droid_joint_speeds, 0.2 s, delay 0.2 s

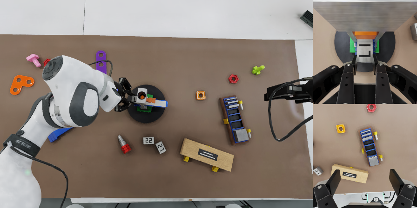R joints 5 -2 0 -96 0 94 10, 544 -358 333, 0 1 -100, -8 -100 -1, 88. L joints -41 20 18 -104 -38 123 97, 586 102 102, -5 -43 -90, -99 11 0, 32. Camera 459 9 765, 16 -2 -99, 0 -100 2

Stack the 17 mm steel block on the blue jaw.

[0.00, 0.00, 0.00, 0.00, 0.00, 0.00, 0.00, 0.00, -0.02, 0.03, -0.04, 0.02, -0.01, 0.04, -0.04, 1.00]
